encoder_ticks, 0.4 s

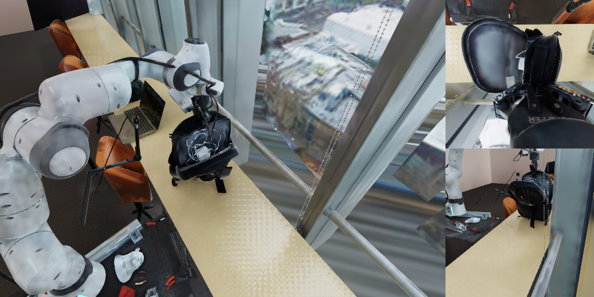R joints 23 19 1 -84 -1 103 18, 609 262 403, 0 1 -100, -9 100 1, 10. Camera 345 -440 1036, 32 61 -72, 89 -46 0
2306,2263,2058,1088,2041,3223,2256,10

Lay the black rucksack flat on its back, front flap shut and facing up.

2260,2217,2036,1005,2048,3256,2183,0
